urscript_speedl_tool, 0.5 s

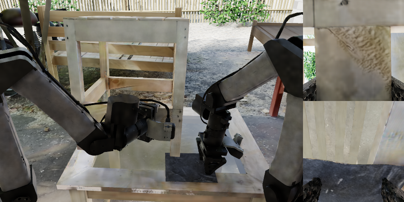R 177 524 582, -12 99 -3, 6 -3 -100, 70. L 12 365 630, 49 16 86, -5 99 -15, 60. Camera 540, 0 45 89, 100 0 0

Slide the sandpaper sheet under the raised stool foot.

speedl(in_tool([0.010, -0.002, 0.002, 0.03, 0.01, 0.00]), a=5) # right
rq_move(65) # right
speedl(in_tool([-0.002, 0.063, -0.005, 0.06, -0.02, 0.02]), a=5) # left
rq_move(201) # left
